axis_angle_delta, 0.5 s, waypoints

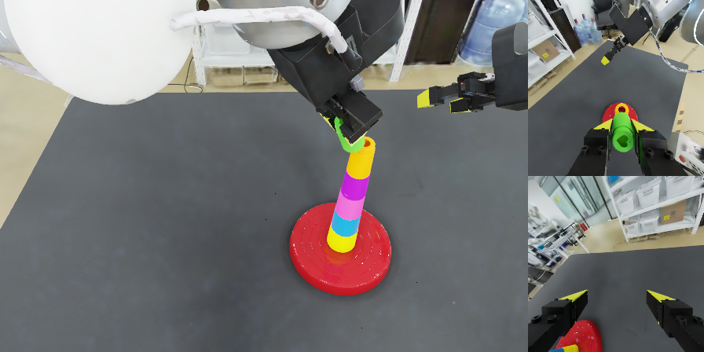R 694 -257 189, 53 53 -66, 34 -85 -40, 85. L 514 -58 297, 22 -38 -90, -86 -51 1, 25. Camera 181 30 592, 66 2 -75, 0 -100 -2

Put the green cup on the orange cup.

left position: 1.0 -1.9 -0.6; rotation: -0.08 -0.65 -0.75 0.2; gripper: 1.0
